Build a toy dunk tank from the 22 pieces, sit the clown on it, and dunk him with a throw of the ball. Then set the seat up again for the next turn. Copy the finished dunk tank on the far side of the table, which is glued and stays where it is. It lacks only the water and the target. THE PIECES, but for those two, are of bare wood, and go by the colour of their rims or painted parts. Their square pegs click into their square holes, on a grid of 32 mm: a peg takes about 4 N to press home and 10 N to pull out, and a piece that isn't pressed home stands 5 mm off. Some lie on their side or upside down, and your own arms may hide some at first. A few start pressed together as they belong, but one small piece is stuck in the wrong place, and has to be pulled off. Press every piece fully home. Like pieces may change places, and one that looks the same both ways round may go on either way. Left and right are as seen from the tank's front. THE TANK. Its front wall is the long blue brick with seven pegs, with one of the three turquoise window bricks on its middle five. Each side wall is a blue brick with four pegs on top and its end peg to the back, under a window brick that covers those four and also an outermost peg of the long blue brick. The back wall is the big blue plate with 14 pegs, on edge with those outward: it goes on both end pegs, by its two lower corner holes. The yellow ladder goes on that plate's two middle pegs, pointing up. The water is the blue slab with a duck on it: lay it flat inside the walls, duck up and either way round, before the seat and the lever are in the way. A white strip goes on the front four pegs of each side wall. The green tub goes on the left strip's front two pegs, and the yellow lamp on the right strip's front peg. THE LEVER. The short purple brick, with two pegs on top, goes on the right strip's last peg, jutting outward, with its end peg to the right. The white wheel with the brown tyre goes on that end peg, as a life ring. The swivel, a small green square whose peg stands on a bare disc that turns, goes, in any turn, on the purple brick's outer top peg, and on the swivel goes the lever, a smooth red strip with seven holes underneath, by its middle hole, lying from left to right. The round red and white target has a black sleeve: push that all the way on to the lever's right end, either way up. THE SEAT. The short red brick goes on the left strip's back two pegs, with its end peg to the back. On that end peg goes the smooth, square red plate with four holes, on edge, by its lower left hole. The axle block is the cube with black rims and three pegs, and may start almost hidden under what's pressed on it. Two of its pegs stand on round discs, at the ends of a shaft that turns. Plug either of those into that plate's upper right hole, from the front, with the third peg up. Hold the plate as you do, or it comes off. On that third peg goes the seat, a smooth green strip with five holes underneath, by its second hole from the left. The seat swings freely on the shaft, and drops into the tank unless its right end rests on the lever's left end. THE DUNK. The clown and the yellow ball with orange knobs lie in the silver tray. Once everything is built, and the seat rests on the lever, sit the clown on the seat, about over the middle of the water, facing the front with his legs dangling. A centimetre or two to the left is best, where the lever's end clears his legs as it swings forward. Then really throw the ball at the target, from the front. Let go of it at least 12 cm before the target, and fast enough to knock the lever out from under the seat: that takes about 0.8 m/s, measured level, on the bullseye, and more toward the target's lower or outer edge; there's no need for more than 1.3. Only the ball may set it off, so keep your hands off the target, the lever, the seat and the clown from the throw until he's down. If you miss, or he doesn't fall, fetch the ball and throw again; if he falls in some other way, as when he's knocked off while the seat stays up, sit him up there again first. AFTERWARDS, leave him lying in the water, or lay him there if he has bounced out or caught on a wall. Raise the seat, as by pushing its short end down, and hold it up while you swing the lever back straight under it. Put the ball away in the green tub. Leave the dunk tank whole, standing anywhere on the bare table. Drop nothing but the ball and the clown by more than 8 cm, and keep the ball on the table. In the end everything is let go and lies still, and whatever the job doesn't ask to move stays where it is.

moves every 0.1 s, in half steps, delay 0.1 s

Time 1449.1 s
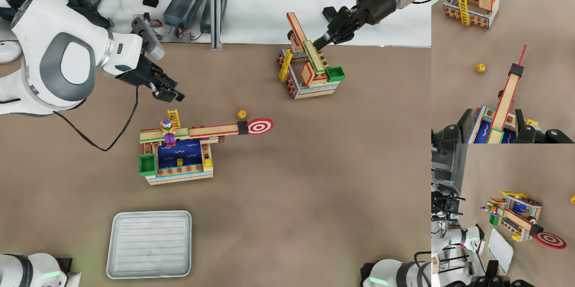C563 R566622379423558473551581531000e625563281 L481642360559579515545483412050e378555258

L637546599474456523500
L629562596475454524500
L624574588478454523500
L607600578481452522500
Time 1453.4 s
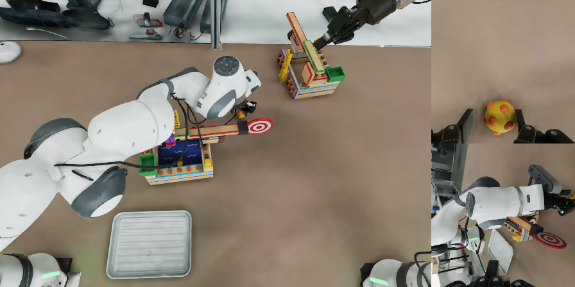C563 R566622379423558473551581531000e625563281 L527721394520596522595487473050e433627298

L494526508
L490524506
L492516507
L493506505
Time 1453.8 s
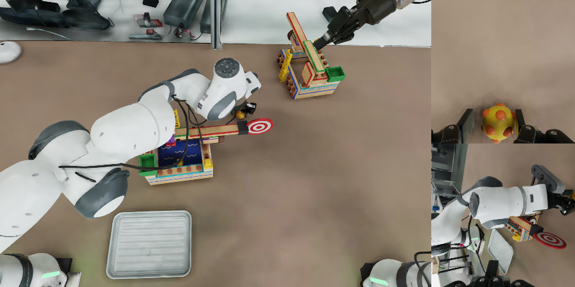C563 R566622379423558473551581531000e625563281 L527724395519596522595487473050e432630298

L496502505
L496500505
L496502505
L494502504
L494502504
L494504504
L494504504
L494504504
L494504504
L494504504
L496502505
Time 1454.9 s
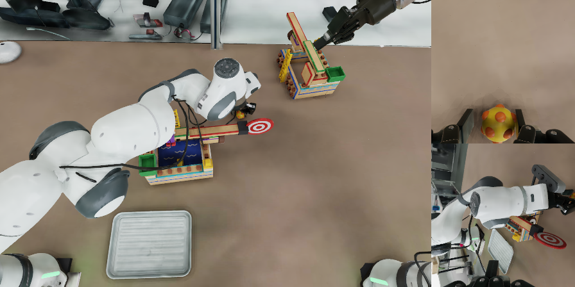C563 R566622379423558473551581531000e625563281 L527724395519596521595487473050e432631299

L496502503
hold
hold
hold
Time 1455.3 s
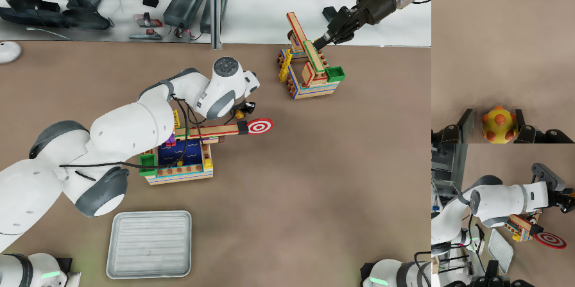C563 R566622379423558473551581531000e625563281 L526724395519596521596487474050e432631299

hold
L498502499
L494500499
L490500502
L487500500
L489498499
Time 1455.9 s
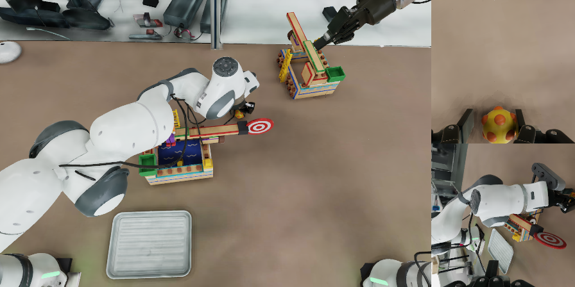C563 R566622379423558473551581531000e625563281 L526724396519596521596487474050e432631299

L490498497
L491498496
L491498496
L491498496
L493498497
L494498495
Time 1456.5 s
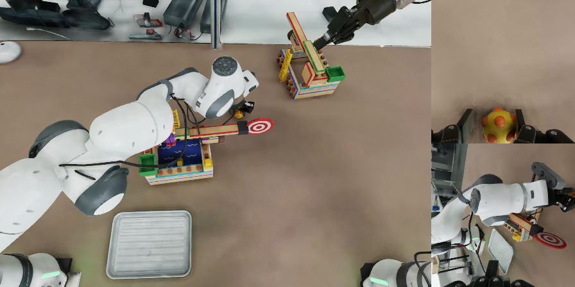C563 R566622379423558473551581531000e625563281 L525724396519596521596487474050e431631300

L490500493
L491502491
L491502491
L489502490
L489502490
L489502490
L485480486
L482458482
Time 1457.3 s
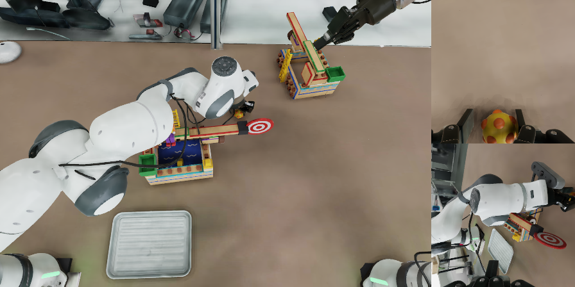C563 R566622379423558473551581531000e625563281 L526724397520596522596486474050e431630300

L474432472
L465412461
L461412457497502505500
L458420453497502507500
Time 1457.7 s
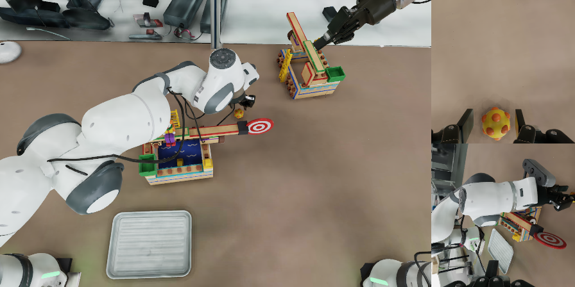C563 R566622379423558473551581531000e625563281 L526714397521595523596484475050e431622298

L458440458497502507500
L459460465497502507500
L462484473497502507500
L466500479499502506500
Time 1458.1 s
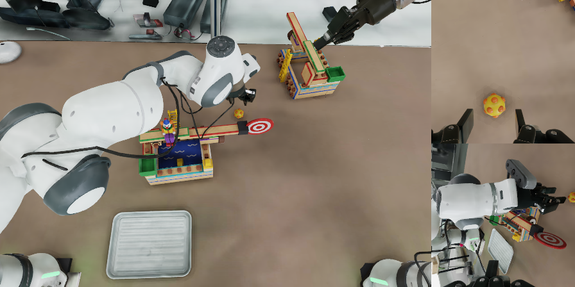C563 R566622379423558473551581531000e625563281 L524702393521595522596484475050e430609295

L470510483499502506500
L476512486499502506500
L477508489499502506500
L480506490
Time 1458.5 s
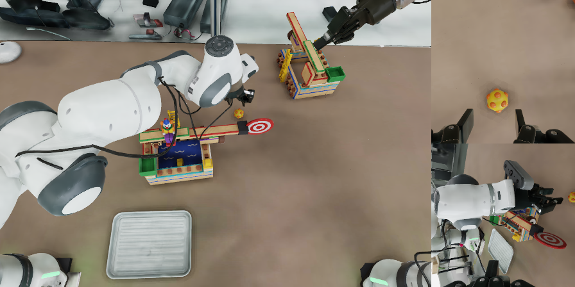C563 R566622379423558473551581531000e625563281 L523702392521596521596485476050e429607295

L479504492
L479504492
L479504492
L479504492
L480504490
L485502490
L491500491
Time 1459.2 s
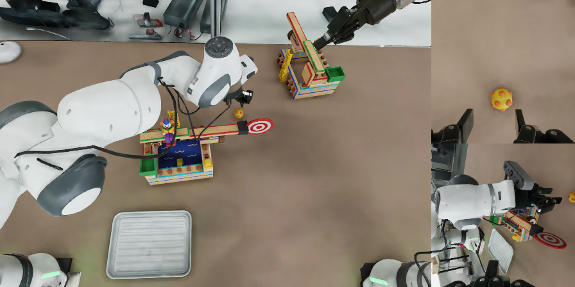C563 R566622379423558473551581531000e625563281 L521703391519596521596487475050e429606294

L495498496
hold
hold
hold
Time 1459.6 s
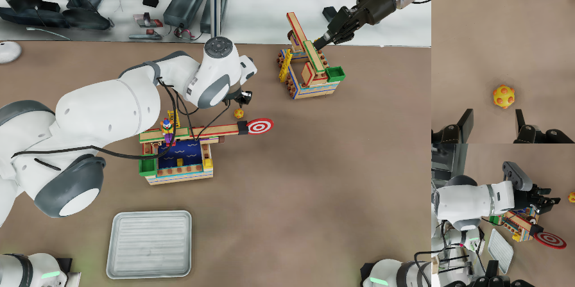C563 R566622379423558473551581531000e625563281 L520703391518596521596487475050e429605294

hold
hold
L502498496501490498525
L501492494501480498525
L502490492501464498525
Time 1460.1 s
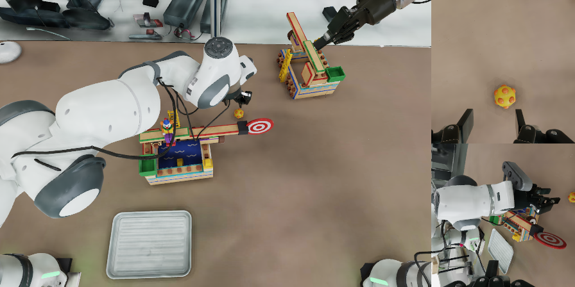C563 R566622379423558473551581531000e625563281 L520703391518596522596488476056e430605293

L505488489501452498513
L505502494499460497500
L506516496498472499500
L505526503498482499500
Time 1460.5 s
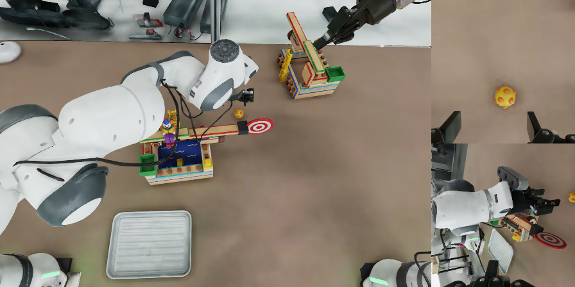C563 R566622379423558473551581531000e625563281 L520701390514596525599488493075e432604290

L505532509498486499500
L507534512499488497500
L512536512501492498500
L516536512501492498500
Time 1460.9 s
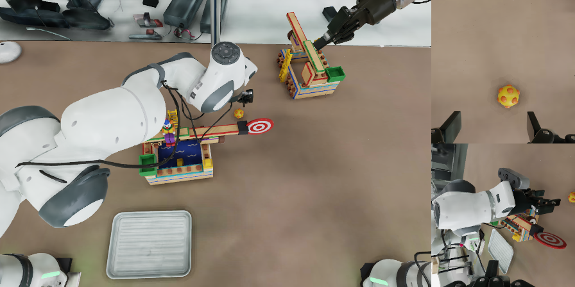C563 R566622379423558473551581531000e625563281 L519702389512596525599488497075e432605290

L519534516502494496500
L521528517502494496500
L523520518502494496500
L523516518503494495500
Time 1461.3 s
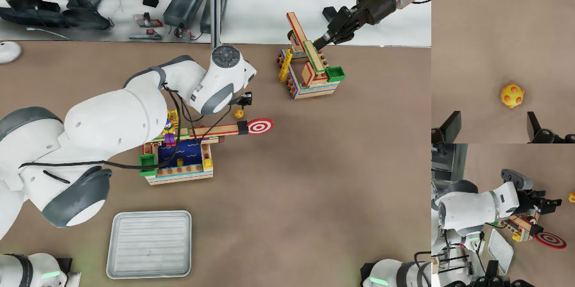C563 R566622379423558473551581531000e625563281 L518706389511596525599489498075e432606290

L524514518503494495500
L523514516503494495500
L523514516503494495500
L523514516503494495500
L523514516503494495500
L523514516503494495500
L523512516503496495500
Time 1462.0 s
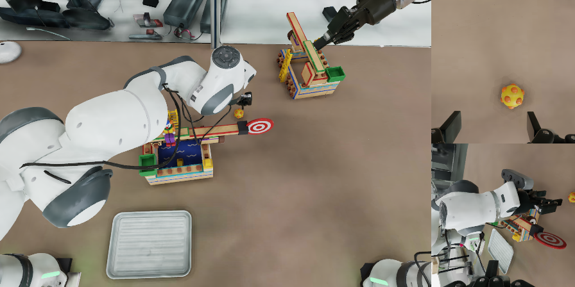C563 R566622379423558473551581531000e625563281 L518706389511596525599489499075e433607290

L523504516
L521494512
L517486510
L515480510
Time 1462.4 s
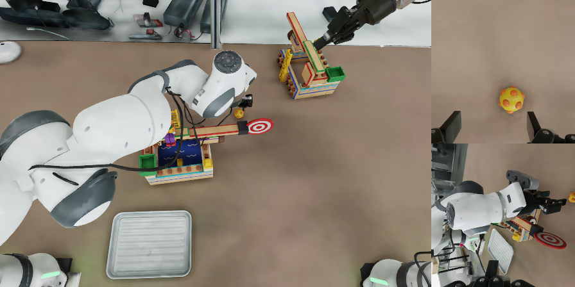C563 R566622379423558473551581531000e625563281 L519710390511596526599489500075e434610291

L514480509
L514482509
L514482509
L513484506
L513484506
L513484506
L513484506
L513484506
L513484506
L513484506
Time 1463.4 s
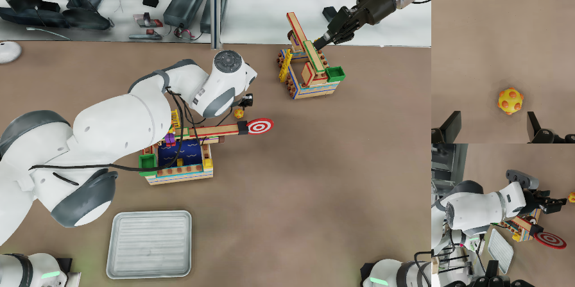C563 R566622379423558473551581531000e625563281 L519709390511596526599488500075e434610291

L511486505
L507492503
L504496500
hold
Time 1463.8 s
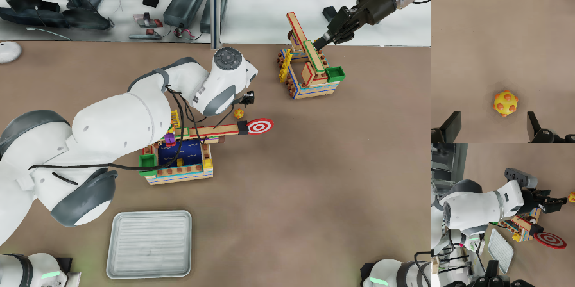C563 R566622379423558473551581531000e625563281 L521707391513596527599487500075e433610291

L502502496
L502504496
L499502497
L499502497
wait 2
L500502496
L500502496
L512526497497502501500
L521546497496504500500
L523548498
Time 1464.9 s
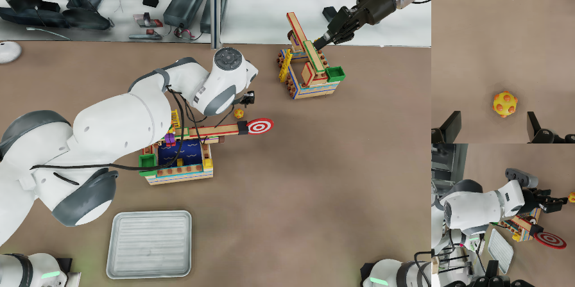C563 R566622379423558473551581531000e625563281 L521708392513596526599487500075e434612292

L522554504
L519550507
L516542508
L514534507
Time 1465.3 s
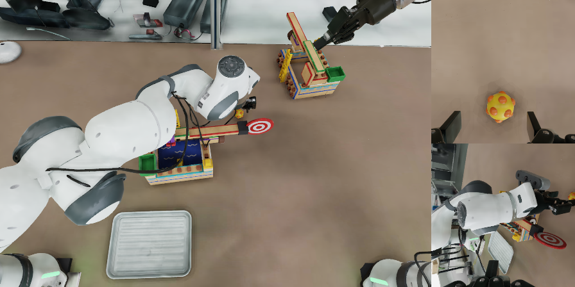C563 R566622379423558473551581531000e625563281 L524716392513596526599487499075e435619293

L513524506
L511518505
L509516504
L507516503
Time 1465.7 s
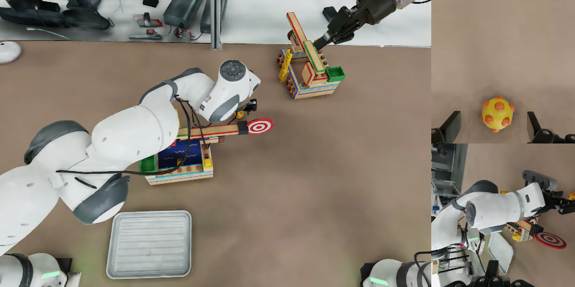C563 R566622379423558473551581531000e625563281 L525721393513596526599487498075e435626295

L505516503
L505516503
L504510500
L504506500
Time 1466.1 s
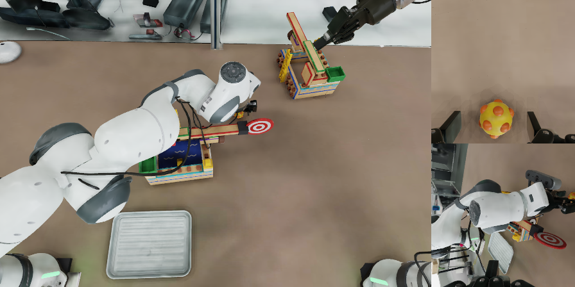C563 R566622379423558473551581531000e625563281 L525723394513596525599487498075e434629296

hold
hold
L502498496
hold
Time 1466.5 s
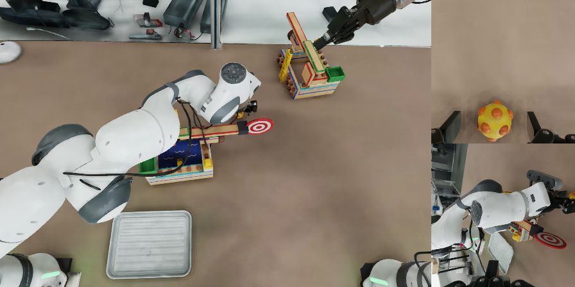C563 R566622379423558473551581531000e625563281 L526724394513596526599487498075e434631296

hold
hold
hold
hold
hold
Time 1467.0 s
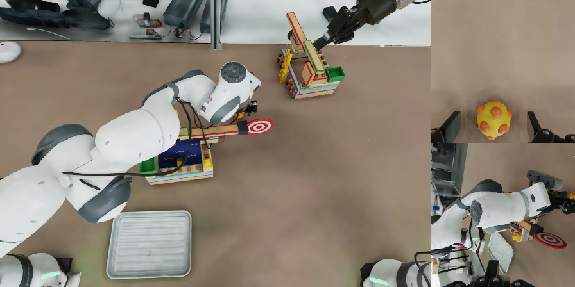C563 R566622379423558473551581531000e625563281 L526724394513596525599486499075e434631296

hold
L499498502500500500460
L499498502500500500460
L499498502500500500460
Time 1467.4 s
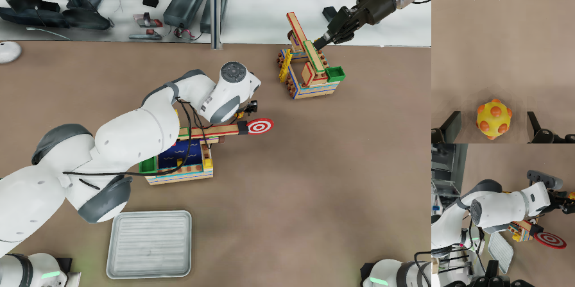C563 R566622379423558473551581531000e625563281 L526724394514596525599486499068e434631297

L498500499500500500460
L498500499500500500460
L498500499500500500460
L498500499500500500460
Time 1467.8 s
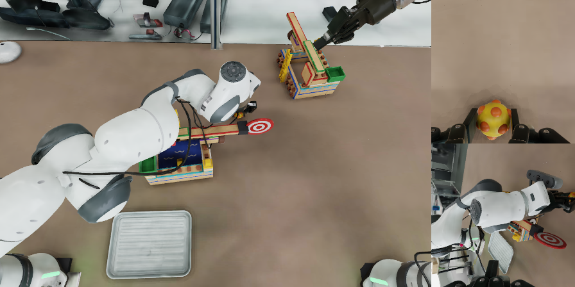C563 R566622379423558473551581531000e625563281 L526724394514596524599486499040e434631297

L498500499500500500460
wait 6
L498474499
L498448499
L503402490
L503362479
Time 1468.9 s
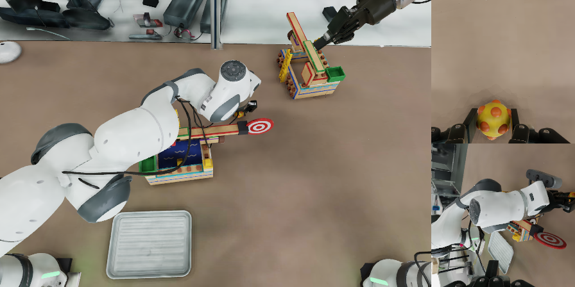C563 R566622379423558473551581531000e625563281 L527722394514596525599485499040e434629296

L504332460
L502318441498498504490
L500318431497496505490
L494322430499494506490
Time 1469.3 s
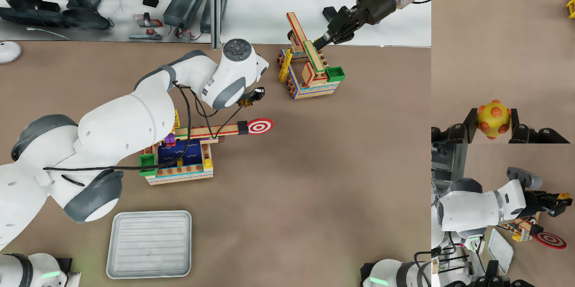C563 R566622379423558473551581531000e625563281 L531699391518595524598482499040e434616293

L490330429501494507490
L492336429503494508490
L500364407503492508490
L510386387504492506490
